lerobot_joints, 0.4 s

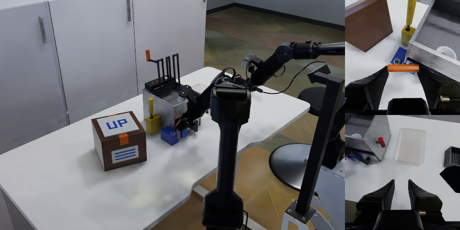R joints 9 71 -51 5 38 -5, 319 -220 149, 57 12 -81, 20 -98 0, 30. L joints -48 113 -90 38 62 -92, 386 44 89, 54 26 -80, 45 -90 1, 66. Camera -366 801 762, 63 -58 -52, -68 -73 0
{"right_j1.pos": 9.4, "right_j2.pos": 71.4, "right_j3.pos": -50.5, "right_j4.pos": 4.7, "right_j5.pos": 37.5, "right_j6.pos": -4.6, "right_grip.pos": 30, "left_j1.pos": -48.0, "left_j2.pos": 112.9, "left_j3.pos": -89.7, "left_j4.pos": 38.3, "left_j5.pos": 62.3, "left_j6.pos": -92.0, "left_grip.pos": 66}

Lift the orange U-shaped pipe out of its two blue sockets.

{"right_j1.pos": 9.4, "right_j2.pos": 71.4, "right_j3.pos": -50.5, "right_j4.pos": 4.7, "right_j5.pos": 37.5, "right_j6.pos": -4.6, "right_grip.pos": 31, "left_j1.pos": -47.7, "left_j2.pos": 114.5, "left_j3.pos": -88.9, "left_j4.pos": 38.4, "left_j5.pos": 60.6, "left_j6.pos": -92.7, "left_grip.pos": 55}
